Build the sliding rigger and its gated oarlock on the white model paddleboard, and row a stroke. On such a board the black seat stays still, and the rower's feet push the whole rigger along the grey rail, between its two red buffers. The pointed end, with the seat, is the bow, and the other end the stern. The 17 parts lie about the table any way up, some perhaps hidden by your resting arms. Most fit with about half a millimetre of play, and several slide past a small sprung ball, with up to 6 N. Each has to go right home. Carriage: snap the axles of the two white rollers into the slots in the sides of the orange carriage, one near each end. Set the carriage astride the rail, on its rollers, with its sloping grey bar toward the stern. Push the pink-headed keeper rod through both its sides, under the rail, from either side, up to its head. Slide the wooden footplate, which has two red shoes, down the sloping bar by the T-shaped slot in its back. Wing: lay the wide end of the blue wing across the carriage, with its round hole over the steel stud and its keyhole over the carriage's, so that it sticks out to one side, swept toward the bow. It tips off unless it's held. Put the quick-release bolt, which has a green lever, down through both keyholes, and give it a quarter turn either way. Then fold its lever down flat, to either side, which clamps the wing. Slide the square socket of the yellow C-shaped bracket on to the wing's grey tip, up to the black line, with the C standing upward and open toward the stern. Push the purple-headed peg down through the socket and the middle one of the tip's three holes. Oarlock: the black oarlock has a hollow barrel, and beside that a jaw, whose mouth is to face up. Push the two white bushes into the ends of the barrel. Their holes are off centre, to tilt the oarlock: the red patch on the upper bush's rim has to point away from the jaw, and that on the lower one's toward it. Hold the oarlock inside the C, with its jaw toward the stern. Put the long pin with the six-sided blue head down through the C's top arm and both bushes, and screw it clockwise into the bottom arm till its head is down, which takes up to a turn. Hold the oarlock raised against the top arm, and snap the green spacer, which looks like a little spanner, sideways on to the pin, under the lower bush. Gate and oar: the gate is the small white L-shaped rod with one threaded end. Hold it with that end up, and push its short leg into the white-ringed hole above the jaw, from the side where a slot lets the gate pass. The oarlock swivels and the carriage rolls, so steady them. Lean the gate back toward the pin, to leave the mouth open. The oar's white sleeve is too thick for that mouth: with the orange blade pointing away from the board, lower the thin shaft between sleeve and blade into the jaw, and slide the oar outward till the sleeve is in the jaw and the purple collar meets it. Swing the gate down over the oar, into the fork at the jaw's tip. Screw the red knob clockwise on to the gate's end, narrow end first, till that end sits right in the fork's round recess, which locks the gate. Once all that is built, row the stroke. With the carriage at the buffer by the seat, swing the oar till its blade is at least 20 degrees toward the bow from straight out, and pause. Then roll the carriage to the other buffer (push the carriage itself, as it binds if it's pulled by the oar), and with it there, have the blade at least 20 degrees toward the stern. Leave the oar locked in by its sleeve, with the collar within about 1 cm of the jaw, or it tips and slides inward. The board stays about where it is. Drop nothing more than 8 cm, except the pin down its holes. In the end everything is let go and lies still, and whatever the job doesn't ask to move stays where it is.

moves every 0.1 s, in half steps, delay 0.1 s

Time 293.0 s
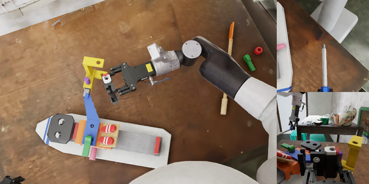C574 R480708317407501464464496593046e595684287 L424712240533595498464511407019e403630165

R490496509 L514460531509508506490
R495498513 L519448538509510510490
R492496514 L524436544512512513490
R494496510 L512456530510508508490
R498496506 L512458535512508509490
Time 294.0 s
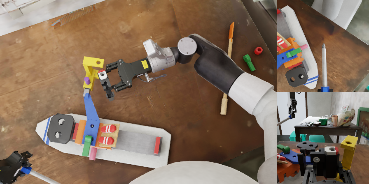C574 R477708320407500463463497593046e591683290 L433690257517598510447518417019e401620174

R500496504 L529446552518516516490e504446534
L518466531512510509490e505454521
L516466530511508511490
Re502488512 L524456542515512512490
Re504486512 L530446550518516514490
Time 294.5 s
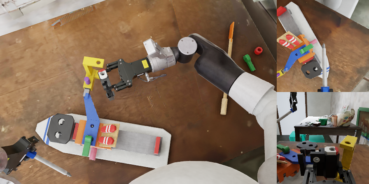C574 R477708320407500464464497593046e591683291 L438681266509598520438521424019e402612180

L518466531512510509490
L520468531513510511490e515454517
L525460544516514513490e521442523
L525454546518516516490
L527460552520516514490
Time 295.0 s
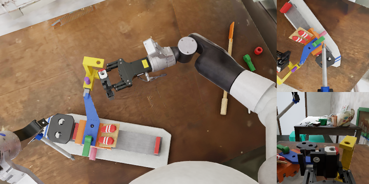C574 R477708320407500464464497593046e592681292 L444671277501595532427523436019e405601188

L534462556522518515490
L528474539515514512490
Re501490509 L529478541515516510490
Re503488510 L533472554521520513490
L526478538515514510490e515476521
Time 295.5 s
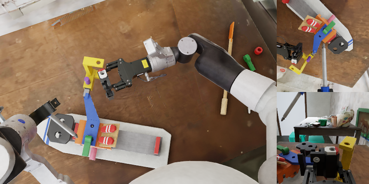C574 R477708320407500464464497593046e592680293 L451663290496587549415523452019e409594195

L528480539515514510490e516478524
L531472553522518515490
L528478539515514510490
L530484540513516510490
L534480554521522513490
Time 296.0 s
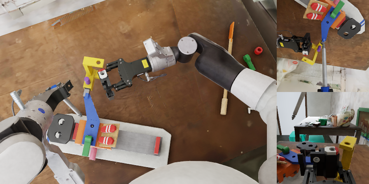C574 R477708320407500464464496593046e592680293 L458658302495579561408520467019e412590201

L527488536514514508490
L527498536513516510490
L536496555521524513490
Re501490509 L524504531510516506490
Re501488509 L524504533510516506490
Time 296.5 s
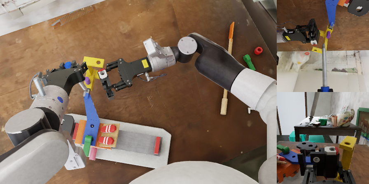C574 R477708320407500464464497593046e592680293 L464657312499569572402515485019e414589208

L533500554519522512490
L524504533512514509490
L521506528509514506490
L526500538514518508490
L523504535512514507490
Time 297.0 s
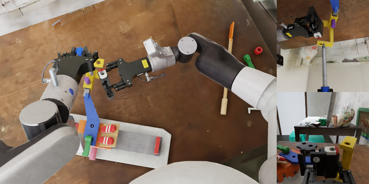C574 R477708320407500464464496593046e592678294 L471657324506558581400506503019e416590215

L514502519507508505490
L511504515505508504490
L514506519507508503490
L512508518506508502490
L512506513504508501490
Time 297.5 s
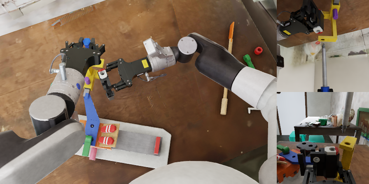C574 R477708320407500464464496593046e592678294 L474658329511554584401502511019e418591220

L507504509504504501490
Re499490508 L505508504
Re499490508 L503510503502502501490
L503510503
L504510501
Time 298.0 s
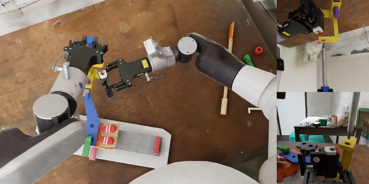C574 R477708320407500464464496593046e593677295 L475660330512552585401501513019e418592222

L502504501
hold
hold
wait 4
R499502502499500502490
R499502504
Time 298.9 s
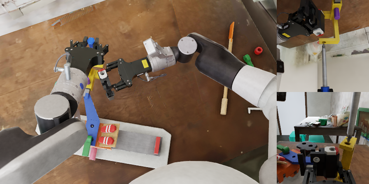C574 R477708321407500464464496593046e592677295 L475661330512552584401501514019e418592223

R495500502
R496498505
R494498509
R494498510
R491498512
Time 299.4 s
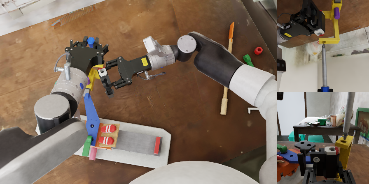C574 R477709322407499464464497593046e590677296 L475661330512552585401501514019e418592223

R493498512
R493496512
R493498512
R493498506
R494498504
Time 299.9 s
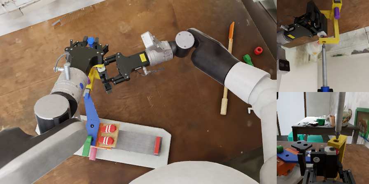C574 R475709326407499464464497593046e586677297 L475661330512552585401501514019e418592223

R495500507
R496500505
R496502500e493492508
Re494492509
R500506500
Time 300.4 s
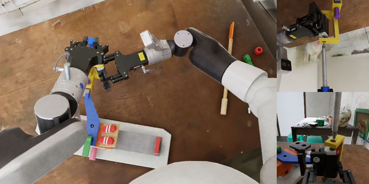C574 R474709327407499464464497593046e585677298 L475661330512552585401501514019e418592223

R500504500
R499504497
R500504496
R500502496
R500502496
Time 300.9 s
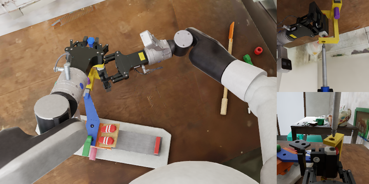C574 R474710327407499464464496593046e584677298 L475661330512552585401501514019e418592223

R500502496
R500502496
R500502496
R500502496
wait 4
R501500498499500502490
R501500498500500504490
hold
R500500500503500503490
hold
hold
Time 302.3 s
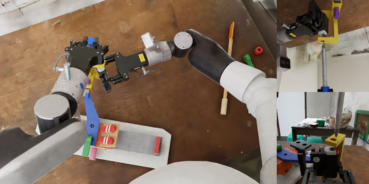C574 R475710326407497464464494593046e583677298 L475661330512552585401501514019e418592223

hold
hold
L503500499501500503490
L505500498
L506502496
L506502496501500503490
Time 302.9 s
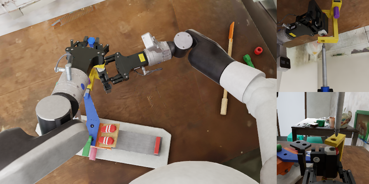C574 R475710326407497464464494593046e583678297 L476661330512551585401500514019e419592223

L505502498500500504490
L506502496
L505502498500500504490
L506504496
L505504498
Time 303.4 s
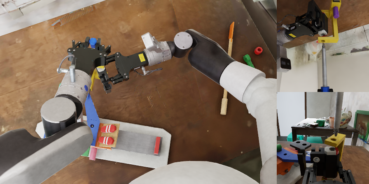C574 R475710326407497464464494593046e583678297 L477661329510551585401497514019e420591224

L503506499
L500508500
L499512497
L499514497
L501512498
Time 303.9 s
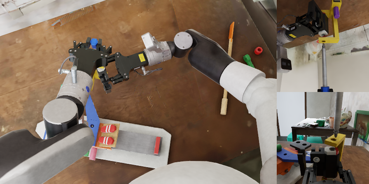C574 R475710326407497464464494593046e583678297 L477662329510551586401497514019e420591224

L501512498
L498512499
L499514497
L501514498
L501514498
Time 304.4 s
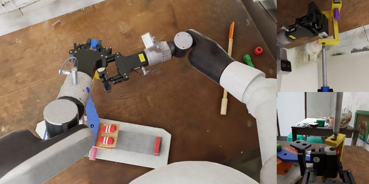C574 R475710326407497464464494593046e583678297 L477663330510551586401497514019e420592225

L499514497
L499512497e492512503
L499512497e492514503
L499514497
L499516497
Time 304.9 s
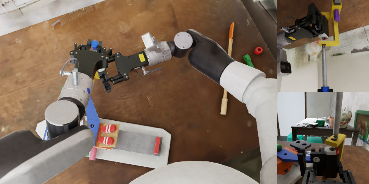C574 R475710326407497464464494593046e583678297 L477664330510550586401497514019e419594226

L499514497
L499510497
L499510497
L499510497
L499508497
L501506498
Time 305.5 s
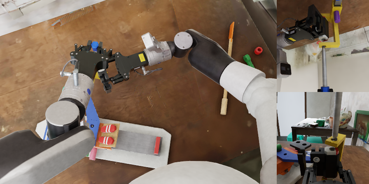C574 R475710326407497464464494593046e583678297 L477666329510551585401497514019e419594226

hold
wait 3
L500506500
L499512502
L497516501
L497516501
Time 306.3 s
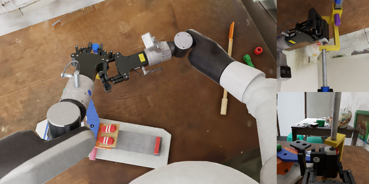C574 R475710326407497464464494593046e583678297 L477668329510551585401497514019e419595227

L499516502
L499516502
L499512502
L497510501
L499512502
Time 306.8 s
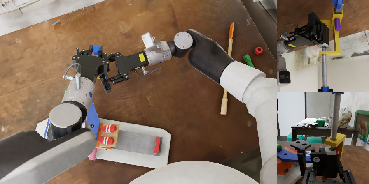C574 R475710326407497464464494593046e583678297 L477671329510551585401497514019e419597229

L499510502e492516503
L499504502e493514502
hold
hold
hold
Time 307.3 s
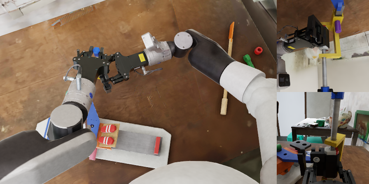C574 R475710326407497464464494593046e583678297 L477673329510551585401497514019e418599229

L499506502
L499512502
L498518499
L498520499
L498520499
L498520499
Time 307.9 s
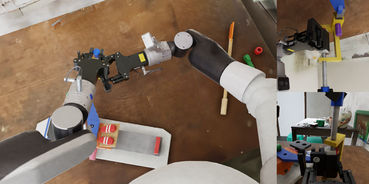C574 R475710327407497464464494593046e583678297 L477676329510551585401497514019e418601231

L498518499
L498520499e493520506
L498520499e491524505
L498520499
L498512499
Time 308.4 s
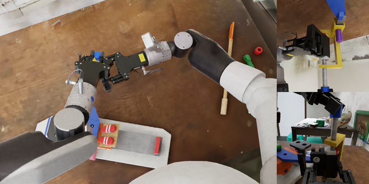C574 R475710327407497464464494593046e583678297 L476681329510551585401497514019e417604232

L498512499
L498514499
L499512497
L499514497
L498518499e492520503
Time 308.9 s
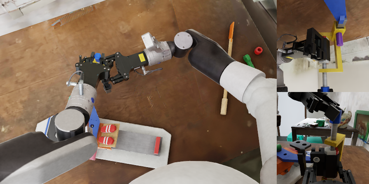C574 R475710327407497464464494593046e583678297 L476683329510551586401497514019e417606233

L498516499e493520502
L498508499
L499504497
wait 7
L500510500
L500516500
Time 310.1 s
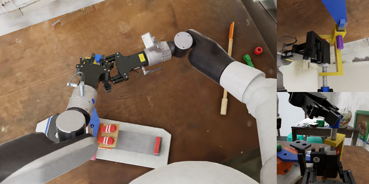C574 R475710326407497464464494593046e583678297 L476685329510551586401497514019e416609233

L500516500
L500514500
L500514500
L500516500
L500512500e494518500
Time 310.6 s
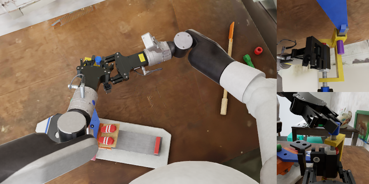C574 R475710326407497464464494593046e583678297 L476688329510551586401497514019e416611234

L500508500e492518499
L500508500
L501508498
L501506498
L501506498
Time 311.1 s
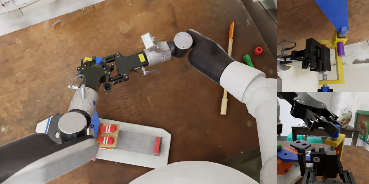C574 R475710326407497464464494593046e583678297 L476689330510550586401497513019e415613233

L501506498
L501506498
L501506498
L501506498
L501506498
L501506498
L501506498
L501506498
L501506498
L501506498
L501506498
L501506498497516501505
L501506498496530500500
L497504497496534500500
L498504495497534501500
L497506497497534501500e479514472
L497506497497534501500e481520477
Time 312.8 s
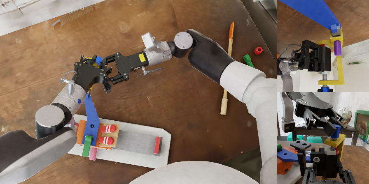C574 R475710326407497464464494593046e583678297 L477689329535552578410496543019e411612228

L497506497496534499500
L497506497496534499500
L497506497498534499500
L499508497497534501500
L498508499497534501500e503522514
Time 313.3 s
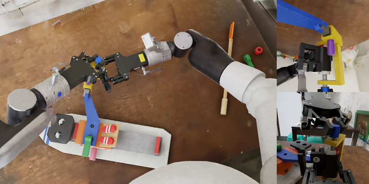C574 R475710326407497463464494593046e583678297 L477689329559552562428498570019e410615227

L498508499497534501500e505526519
L498508499497534501500
L499508497497534501500
L498508499497534501500
L499508497497536501500
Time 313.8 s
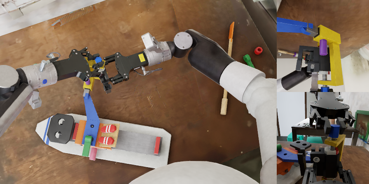C574 R475710326407497464464494593046e583678297 L477689329574552542451500587019e413619233

L499510497497536501500
L500510500499536502500
L500510500499536504500
L500510500499534504500
L498510499499520502500
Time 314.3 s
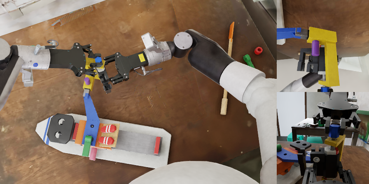C574 R475710326407497464464494593046e583678297 L477689328584553512485501599019e422626245

L498508499
L498508499
L499508497
L499508497
L499506497
L496506499
L496506499
L496508499
L497508497
L497508497
L496506499
L496506499
L496508499499500504514
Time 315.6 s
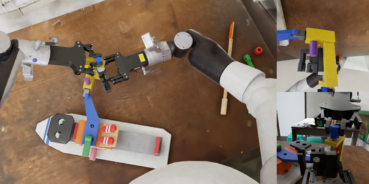C574 R475710326407497464464494593046e583678297 L477689329585552511487501599019e426629248

L496508499499500504512
L500500500502500501507
L502494501
L499494502
L497492503
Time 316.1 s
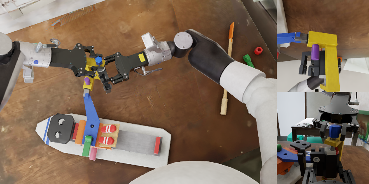C574 R475710326407497464464494593046e583678297 L477691328584553510487502599030e424628246

L498490506502486501500
L500488506504472501500
L496486499504468501500
L496488499502468501500
L496488499502468501500
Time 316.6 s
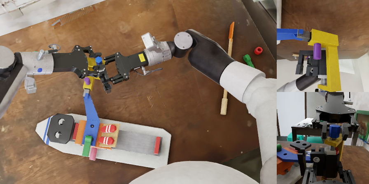C574 R475710326407497464464494593046e583678297 L477691329579553530463501593030e417623238

L498488499504468501500
L498488499504466501500
L501488498504466501500
L501488498504468501500
L500488500502468501500
